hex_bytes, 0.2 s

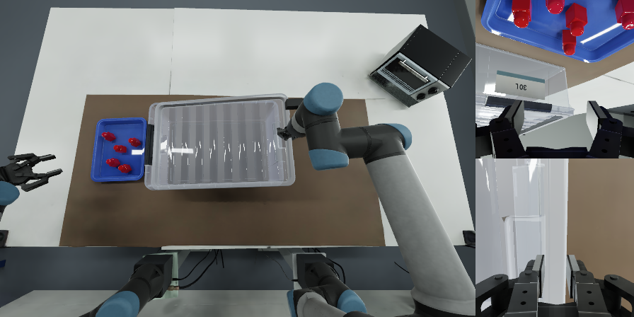R 222 622 195, 7 100 0, 100 -7 3, 19. L -679 625 82, 69 57 46, -56 1 83, 55. Camera 863, 2 99 17, 100 -2 0

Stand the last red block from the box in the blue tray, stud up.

8107F78A6853803804FF08008008008008008005A8
